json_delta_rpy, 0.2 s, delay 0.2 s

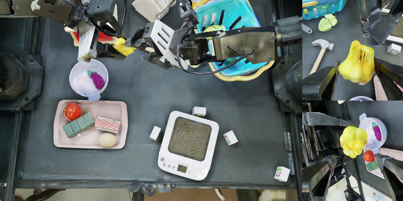R 11 58 233, 25 76 -60, -18 -57 -80, 58. L 33 96 208, -13 -77 -63, -99 5 14, 49. Camera -273 27 848, 25 -1 -97, 1 -100 1

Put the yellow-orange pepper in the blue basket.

{"right": {"position": {"x": 2.8, "y": 7.9, "z": -6.8}, "rotation": {"roll": -0.1, "pitch": -0.1, "yaw": 0.1}, "grip": 0.96}, "left": {"grip": 0.69}}
